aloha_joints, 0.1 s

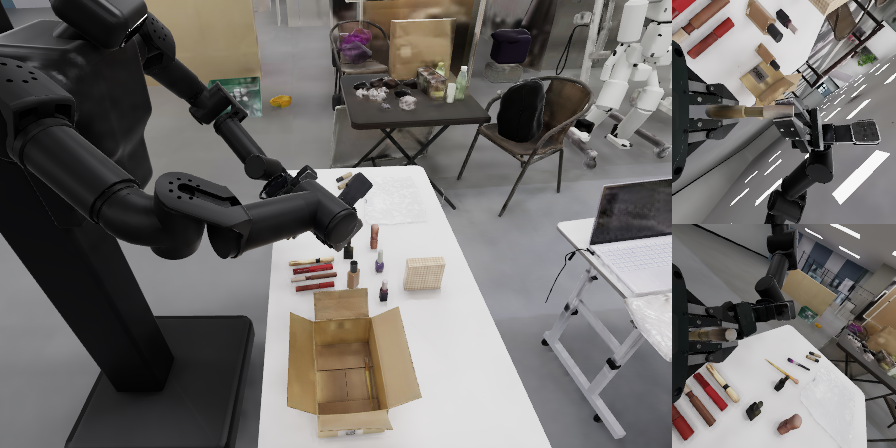R joints -68 -29 84 -70 -76 45 48, 440 7 227, -26 82 -51, 69 -21 -69, 18. L joints -23 40 -64 -83 80 1 -40, 378 0 170, 26 -97 0, -64 -17 75, 18. Camera 492 -793 860, 0 77 -64, 100 -1 0
[-0.407, 0.696, -1.121, -1.453, 1.392, 0.022, -0.700, 0.17, -1.195, -0.512, 1.466, -1.227, -1.334, 0.779, 0.845, 0.17]

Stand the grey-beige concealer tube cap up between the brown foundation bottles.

[-0.407, 0.696, -1.121, -1.453, 1.392, 0.022, -0.700, 0.00, -1.209, -0.499, 1.463, -1.206, -1.336, 0.785, 0.857, 0.00]
